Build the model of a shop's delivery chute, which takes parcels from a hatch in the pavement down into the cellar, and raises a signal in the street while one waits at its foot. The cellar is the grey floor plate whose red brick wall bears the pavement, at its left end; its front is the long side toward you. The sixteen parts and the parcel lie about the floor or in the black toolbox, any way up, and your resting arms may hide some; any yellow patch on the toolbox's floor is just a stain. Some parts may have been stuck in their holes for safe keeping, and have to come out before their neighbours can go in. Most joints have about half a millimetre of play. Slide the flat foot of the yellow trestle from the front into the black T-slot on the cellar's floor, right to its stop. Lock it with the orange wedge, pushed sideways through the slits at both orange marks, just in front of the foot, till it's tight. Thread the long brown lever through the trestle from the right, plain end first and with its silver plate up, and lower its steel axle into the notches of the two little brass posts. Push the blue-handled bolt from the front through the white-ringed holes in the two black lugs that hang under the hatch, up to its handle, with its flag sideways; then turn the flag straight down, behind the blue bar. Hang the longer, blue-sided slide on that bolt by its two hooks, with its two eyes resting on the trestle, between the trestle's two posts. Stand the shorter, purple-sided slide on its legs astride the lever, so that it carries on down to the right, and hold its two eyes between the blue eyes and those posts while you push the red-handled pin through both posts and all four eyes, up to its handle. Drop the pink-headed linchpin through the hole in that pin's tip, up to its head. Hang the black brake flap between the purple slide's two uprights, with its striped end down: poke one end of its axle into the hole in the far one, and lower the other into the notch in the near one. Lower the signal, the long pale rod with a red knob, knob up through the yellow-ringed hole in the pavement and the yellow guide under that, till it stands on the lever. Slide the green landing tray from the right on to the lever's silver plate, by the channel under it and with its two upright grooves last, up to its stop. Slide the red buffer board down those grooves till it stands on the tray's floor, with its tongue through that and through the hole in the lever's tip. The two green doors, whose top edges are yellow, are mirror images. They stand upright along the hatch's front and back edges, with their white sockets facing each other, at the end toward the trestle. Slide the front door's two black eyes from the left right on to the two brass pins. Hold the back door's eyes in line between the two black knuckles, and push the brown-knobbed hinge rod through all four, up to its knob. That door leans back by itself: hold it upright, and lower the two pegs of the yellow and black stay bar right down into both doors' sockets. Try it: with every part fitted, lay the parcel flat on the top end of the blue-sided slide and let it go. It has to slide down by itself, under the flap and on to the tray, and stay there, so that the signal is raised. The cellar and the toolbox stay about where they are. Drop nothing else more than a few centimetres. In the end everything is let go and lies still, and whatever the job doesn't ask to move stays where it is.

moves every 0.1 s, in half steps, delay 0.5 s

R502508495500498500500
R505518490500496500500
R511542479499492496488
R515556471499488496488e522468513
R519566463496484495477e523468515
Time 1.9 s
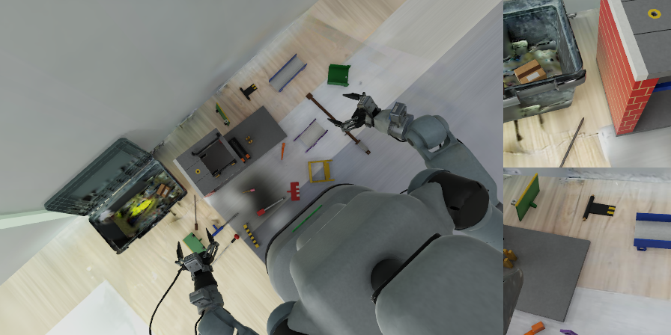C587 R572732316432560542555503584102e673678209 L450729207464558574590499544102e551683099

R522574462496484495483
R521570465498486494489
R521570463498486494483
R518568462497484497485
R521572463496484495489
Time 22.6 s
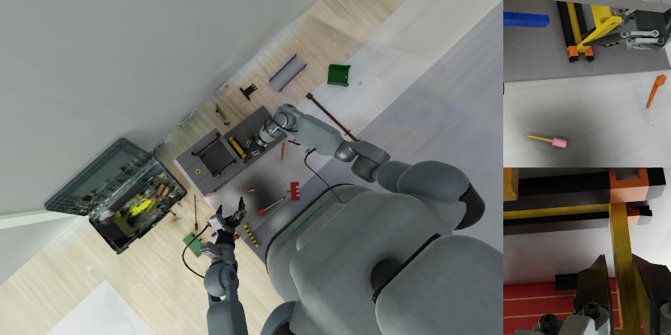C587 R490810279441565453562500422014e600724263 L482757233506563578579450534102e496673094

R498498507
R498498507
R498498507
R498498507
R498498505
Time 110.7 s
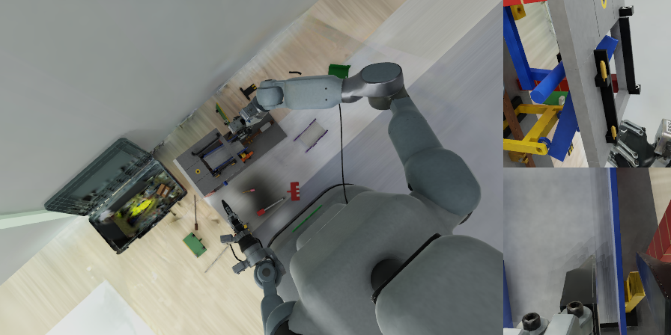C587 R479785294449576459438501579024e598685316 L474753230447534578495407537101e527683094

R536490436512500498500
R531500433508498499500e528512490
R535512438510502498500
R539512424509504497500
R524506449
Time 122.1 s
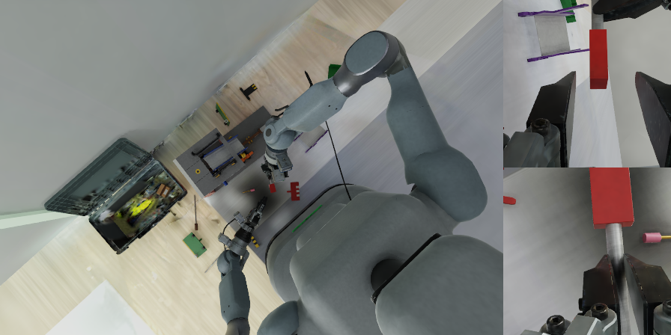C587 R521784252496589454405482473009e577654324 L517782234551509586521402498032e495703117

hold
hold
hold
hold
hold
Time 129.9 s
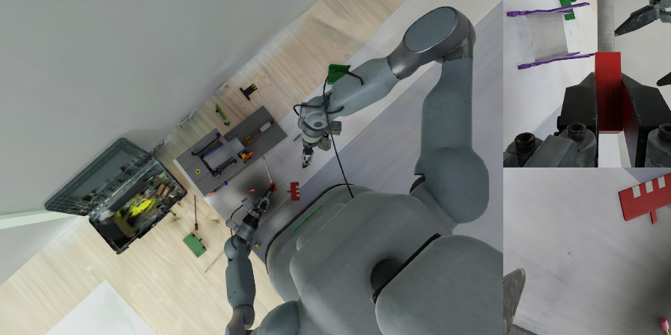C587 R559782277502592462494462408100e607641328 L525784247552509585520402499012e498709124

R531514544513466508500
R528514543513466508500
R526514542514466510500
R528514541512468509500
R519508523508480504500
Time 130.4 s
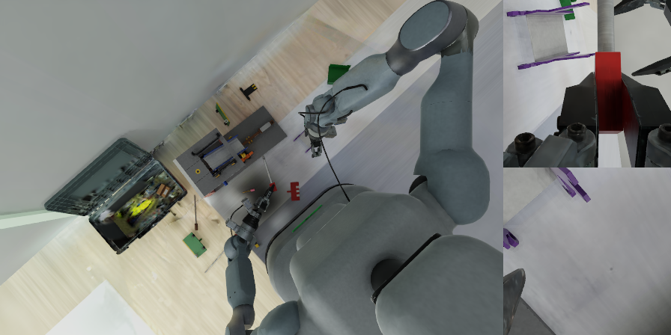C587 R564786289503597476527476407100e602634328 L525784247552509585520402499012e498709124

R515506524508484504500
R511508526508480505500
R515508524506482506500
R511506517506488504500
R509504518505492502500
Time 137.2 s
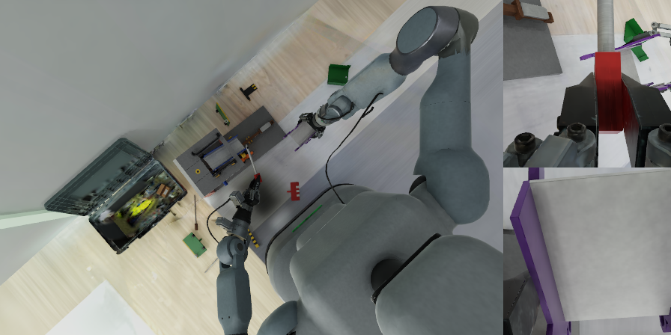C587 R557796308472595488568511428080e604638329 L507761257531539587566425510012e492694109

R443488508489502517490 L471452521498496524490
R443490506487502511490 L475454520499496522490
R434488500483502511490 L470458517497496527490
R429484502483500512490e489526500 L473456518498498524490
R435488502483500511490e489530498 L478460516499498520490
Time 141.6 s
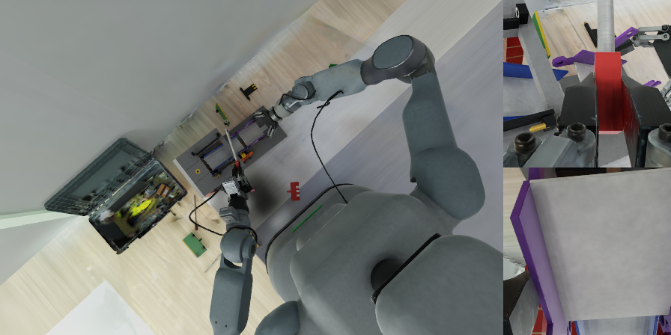C587 R501789303436566460558507419080e600665325 L489737267497554584593470523012e480690113

R498502505
R499502504
R499500504
R498500505
R498500505
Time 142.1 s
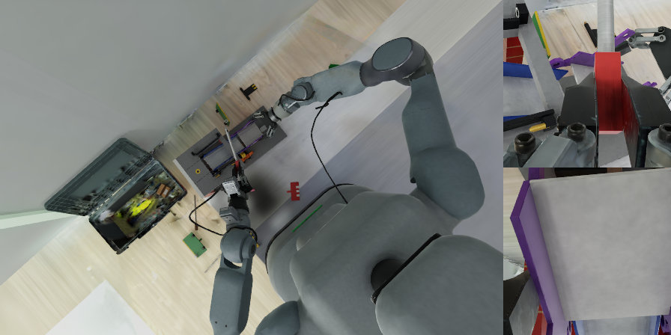C587 R501790302436566460558507419080e601666324 L489737267497554584593470523012e480690113

R498500505
R498500505
R498498505
R498498505
R499498503
R499498503
R498498505
R498498505
R498498505
R496498508
R499500509497498499490
R500502511494498496490
R502504512494496496490
R504506511494496496490
R507510512
R509512512499500498490
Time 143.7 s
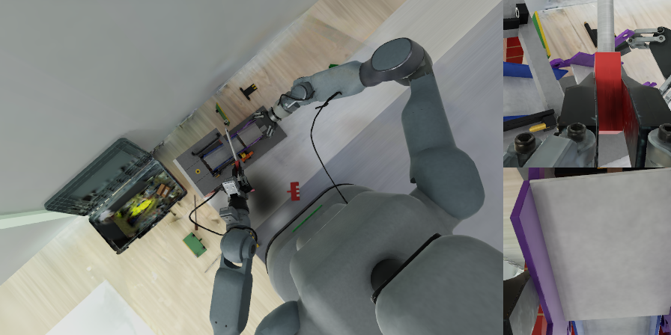C587 R501790303437566458559506420080e600667324 L489737267497554584593470523012e480690113

R508512510
R504510505e509516495
R500510500e508518493
R497512497
R494512496
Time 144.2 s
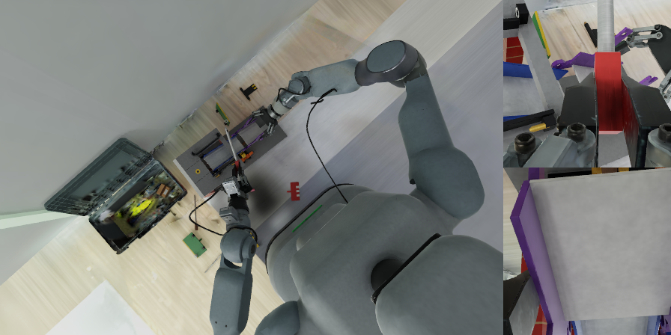C587 R502792304441566454562501421080e598668324 L489737267497554584593470523012e480690113

R494512494
R494510494
R494510494
R495508493
R497508492
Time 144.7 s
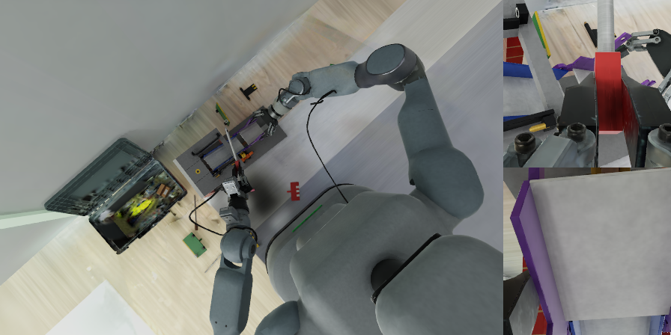C587 R502795304441566454562500421080e598671323 L489737267497554584593470523012e480690113

R501506491e509514495
R505506490e511512496
R506504487
R508504487
R509504484
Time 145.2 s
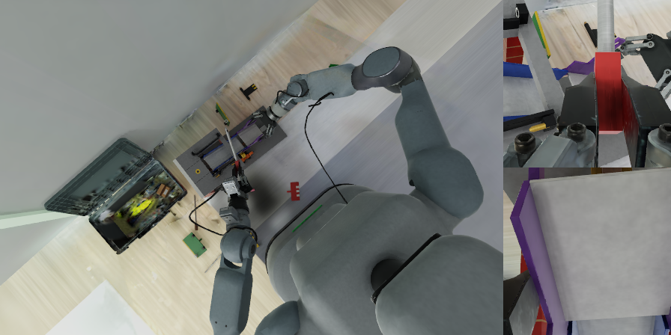C587 R501796303440566454562501421080e597673322 L489737267497554584593470523012e480690113

R509504484
R509504488
R510504488
R509506488
R506508487
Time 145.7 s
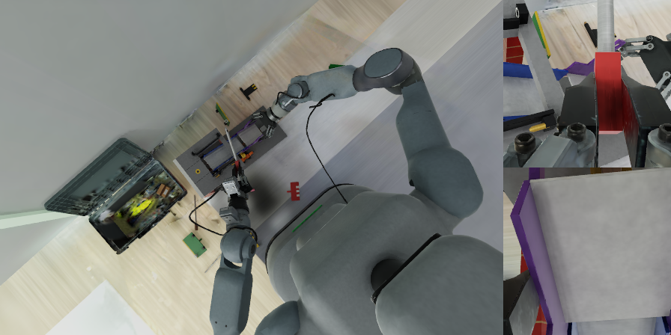C587 R501797302440566455561501421080e599674322 L489737267497554584593470523012e480690113

R503508490
R499508492e500514494
R497508492e500516494
R496506495
R494506496
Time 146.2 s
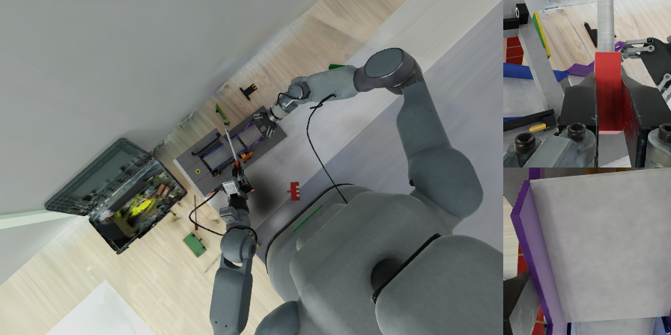C587 R501797302440566455561501421080e599674321 L489737267497554584593470523012e480690113

R494508496
R494510494
R495510493
R495506493
R495504493
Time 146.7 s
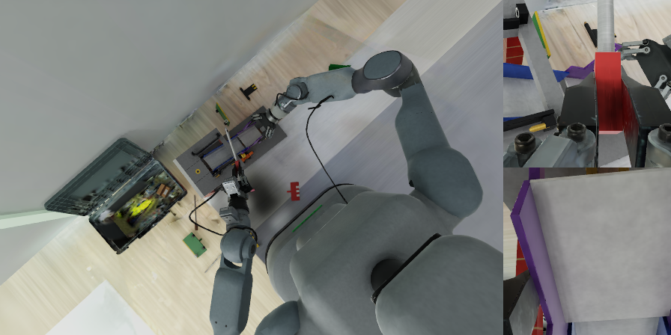C587 R500798302440566454561501421080e598676320 L489737267497554584593470523012e480690113

R498502494
R499500496
hold
hold
L506502498501500497490
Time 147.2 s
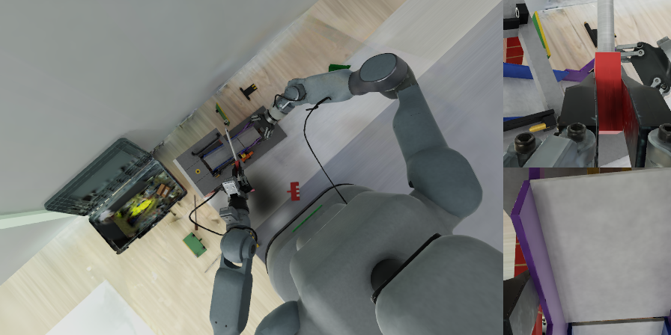C587 R499800301441566454561501421080e597678320 L489737267497554584593470523012e480690113

L512504498500500494490
L528512494502498487490
L538516495504496482490
L558526490505496473490
L566530489507494466490
L569536486508494463490
L569538484508494463490
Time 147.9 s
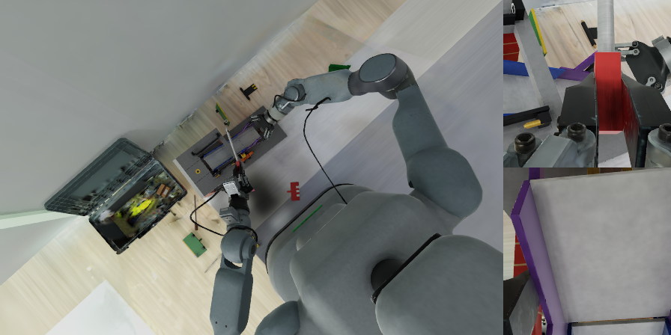C587 R499800301440566454561501421080e597678320 L491738267498553585591466523012e482690113

L545528488503496478490
L538536486503496478490
L540540488510496469490
L538568476510496462490
L525576474508496463490e547516494
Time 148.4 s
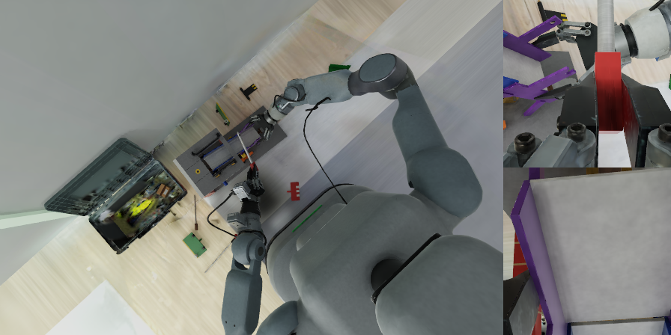C587 R499800301440566454561501421080e597678320 L506744265508545589577440523012e489692109

L510554481503496480490e535514496
L502554482504496482490
L504558482511496473490
L501560480505498479490
L500562481505498479490
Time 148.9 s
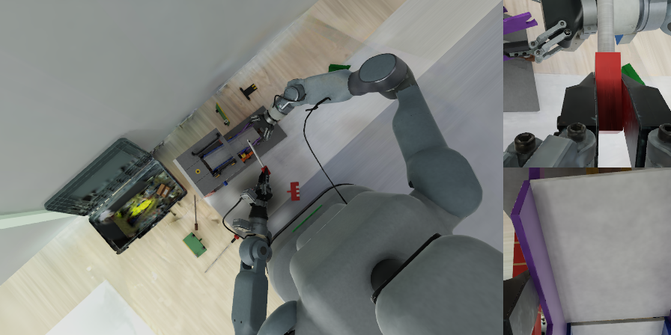C587 R499800301440566454561501421080e597678320 L516755261517534592557420519012e496695108

L502560482511496473490
L503564480505498479490
L503566480505498479490
L500562483509496473490e533540537
L504560482505498479490e531534532
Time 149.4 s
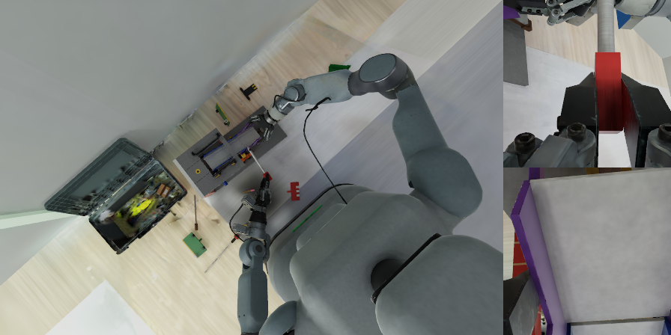C587 R499800301440566454561501421080e597678320 L516766258520523595540409514012e503699110

L499554485504498482490
L495544491506498481490
L498546490504498482490
L499532492502498489490
L497526499503498490490
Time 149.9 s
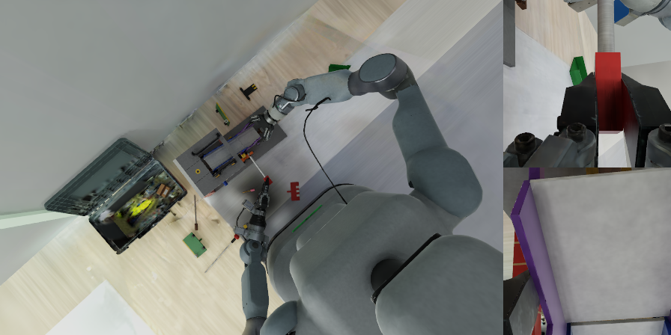C587 R499800301440566454561501421080e597678320 L518781252522510597518402506012e508708117

L497520503505500490490
L497522503504500492490
L496518501502498493490
L500510500
L499506503
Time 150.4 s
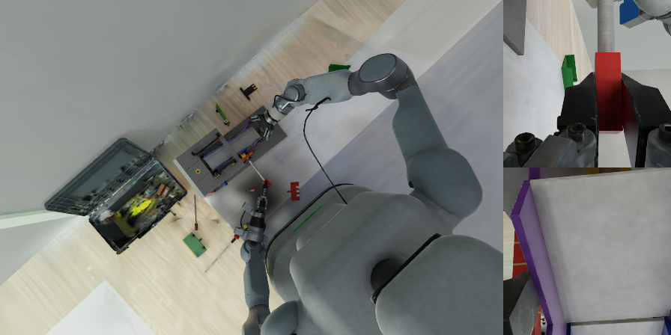C587 R499800301440566454561501421080e597678320 L517788251522504598506400503012e511713124

L496504508501500497490
L495504510
L497502510
L496500508
L500498506
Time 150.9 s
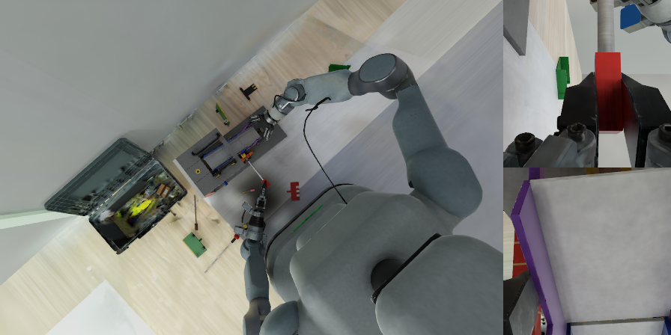C587 R499800300440566454561501421080e597678320 L516792251521502598502400501012e511716128

L501498504
hold
hold
L501498502501502497490
L499498504
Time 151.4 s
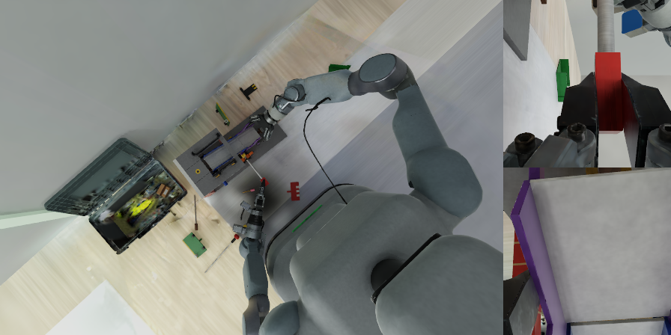C587 R499800300440566454561501421080e597678320 L515793253521501598501400501012e511717130

L495498508
L495498508
L493500509
L491500510
L495500508
L495500508
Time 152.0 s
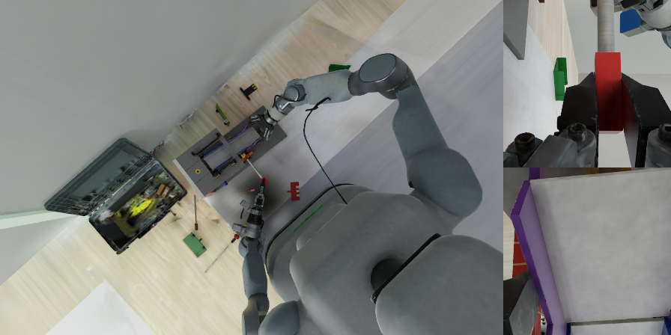C587 R499800300440566454561501421080e597678320 L515792254522500598500400500012e510717131

L493500509
L494498506
L496498506
L496498506
L497498503
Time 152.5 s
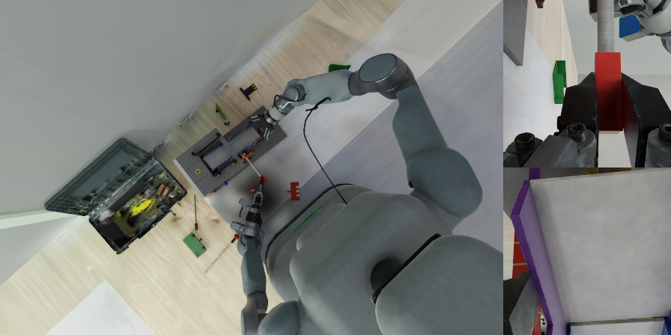C587 R499800300440566454561501421080e597678320 L514792255522500598500400500012e510717132

L499500503
hold
hold
hold
hold
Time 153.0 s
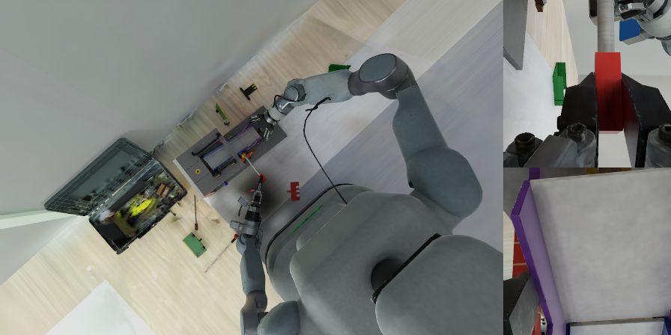C587 R499800301441566454561501421080e597678320 L513792257522500598500400501012e509718133

L497498503
L497498503
L494498506
L491498510
L488498513
L488498515
L485498518
L484498521
L480498526
L478498527
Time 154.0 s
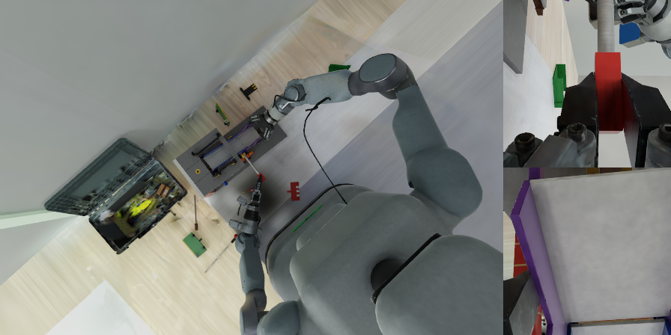C587 R499800301441566454561501421080e597678320 L511792258522501598500400501012e509718134

L476498528
L478498527
L478498527
L478498527
L480498522
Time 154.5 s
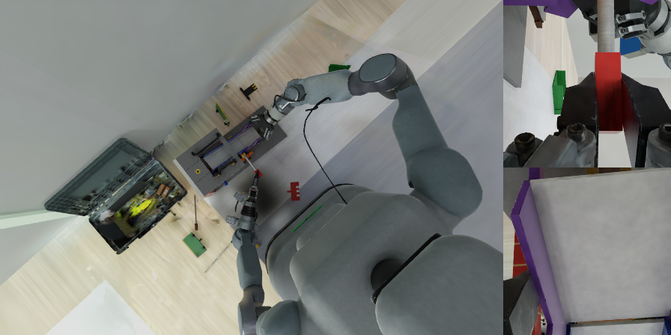C587 R499800301441566454561501421080e597678320 L508792263522501598500400501012e507719138

L483498519
L486498516
L488498513
L488496513
L488496513
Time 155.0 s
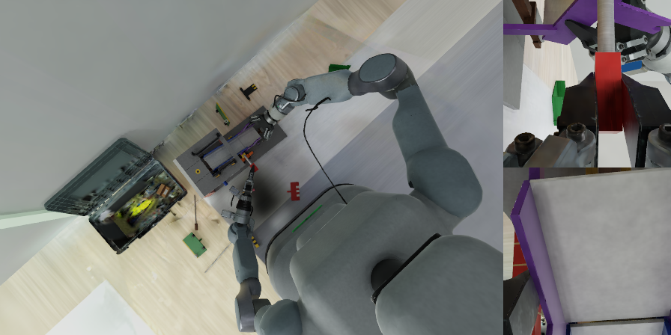C587 R499800301441566454561501421080e597678320 L503792269522501598500400501012e505721143

L486496514
L488496513
L489496510
L489496510503498501490
L487494511
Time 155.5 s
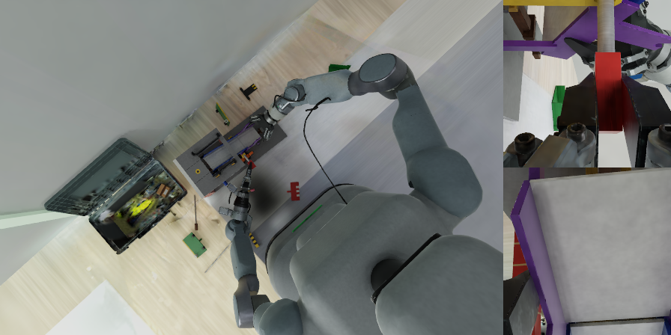C587 R499800301441566454561501421080e597678320 L501792272522501597500400501012e504721145

L487494511
L487494511
L488494509
L490494508
L491494505
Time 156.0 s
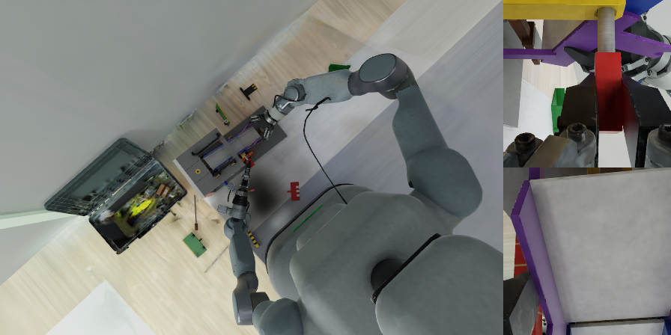C587 R499800301440566454561501421080e597678320 L500793273522500597500400500012e503722147

L491494505
L491494505
L491494505
L491494505
L491494505
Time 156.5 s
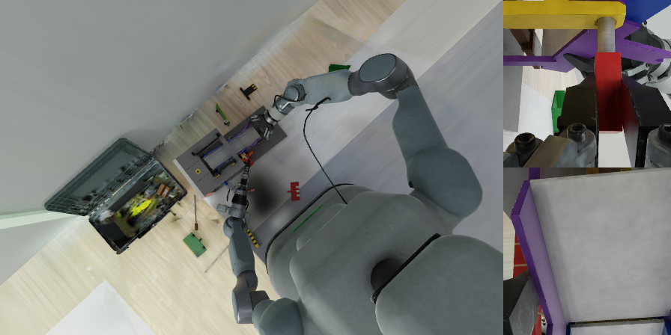C587 R499800301441566454561501421080e597678320 L499793274522501597500400501012e503722148

L493494505
L493494505
L493494505
L493494505
L493494505
L493494505
L491494505
L490494508
L485494512
L484492514
L485492516
L486492516
L488492513
L488492513
L488492513
L490492512
L491492510
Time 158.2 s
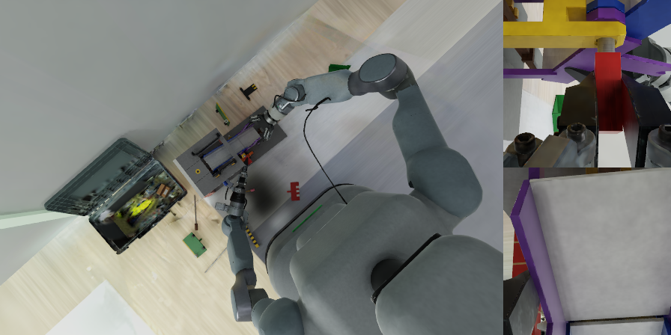C587 R499800300440566454561501421080e597678320 L497793277522501598500400501012e502722150

L489492510
L489492510
L491492510
L491492510
L491492510
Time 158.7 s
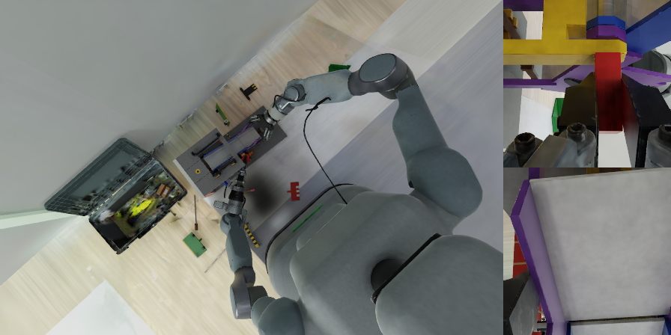C587 R499800301440566454561501421080e597678320 L495793278522501598500400501012e502722152

L491490510
L491490510
L491492510
L491492510
L489490510
L489490510
L491492510
L491492510
L491490510
L492492507
L496494506
L494494506501500502517
L494494506501500502517
L495494504503500501514
L499502498500500500505
L499504498
L499504498
L499504498
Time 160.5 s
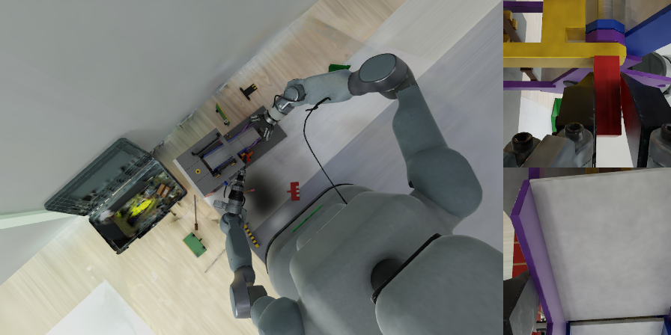C587 R499800300440566454562501421080e597678320 L495792279522500597500400500023e501722152

L499504498
L499504498
L499504498
L499504498
L499504498
L499504498
L499504498
L499504498
L499504498
L499504498
L499504498
L499504498
L499504498
R500502500500500500517 L499504498
R500502500500500500517 L499504498
R500500500500500500515 L499504498
R499500503500500500506 L499504498
L499504498
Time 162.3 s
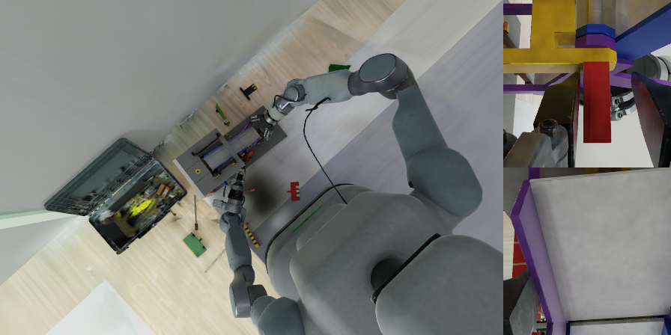C587 R499800300440566454561501421080e597678320 L495791279522499597500400499027e501722153

R498500505 L499504498
R498500505 L499504498
R497500503 L499504498
R497498503 L499504498
R497500503 L499504498
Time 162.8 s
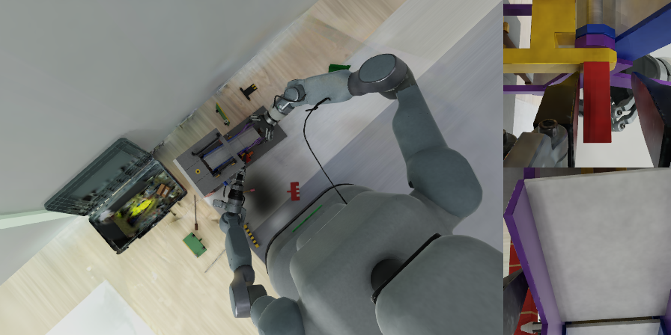C587 R499800300441566454562500421096e597678320 L495791279522499597500400499027e501722152

R497500503 L499504498
R497500503 L499504498
R497500503 L499504498
R497500503 L499504498
R499498503 L499504498
L499504498
L499504498
L499504498
L499504498
L499504498
R502496506 L498506488
R505492507 L497506480
R513482512 L494508455
R521474516 L497510437
R533468514499500498492 L498512435
R539466507499500498492 L499510443497502497500
R546464486498500494471 L502506465
R550464469497502492475 L507508483
R545472448496504495460e561476504 L510506492
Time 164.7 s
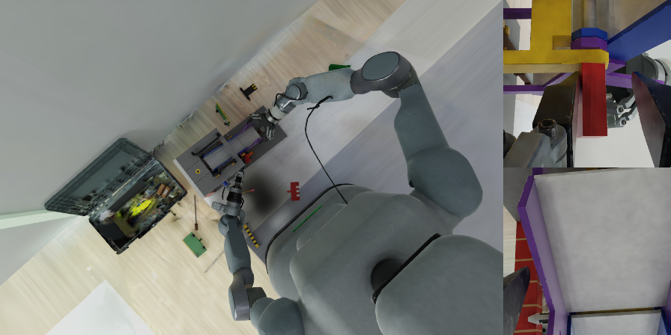C587 R501797303440566454561500421096e600675321 L493791273522499598500400499028e501721149

R542484434496506495472e556488497 L510508492
R530490436496504495482 L510508492
R522498432495506498486 L510508492
R519508429496510501489 L510508492
R524516425496510499493 L510508492
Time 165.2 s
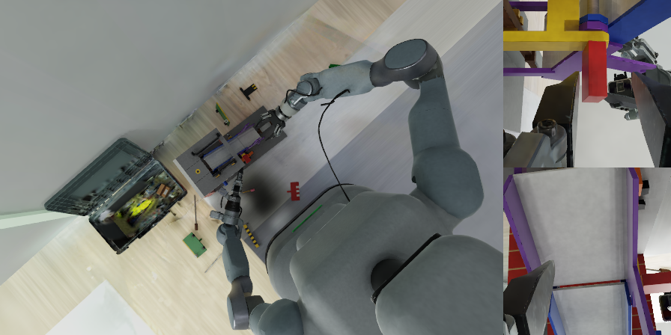C587 R514790299442569456558497419054e612667323 L491791267522499598500400500028e500720145

R517522424496510501500 L508506493
R508528427499512504500 L505504496
R508534421498512505500
R507520442497506503500
R504522445497506503500e507534483 Le490496495
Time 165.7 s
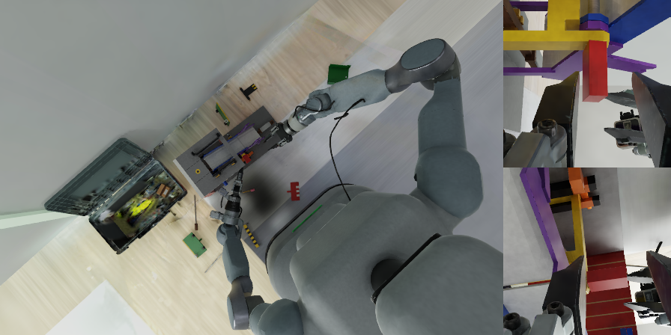C587 R518790285439568459552494415034e619668322 L492792267522500598499400500028e500720145

R497528444500512506500 Le490496495
R501536421498514507500
R502522442497508503500
R502522446497508503500
R495526451500512506500
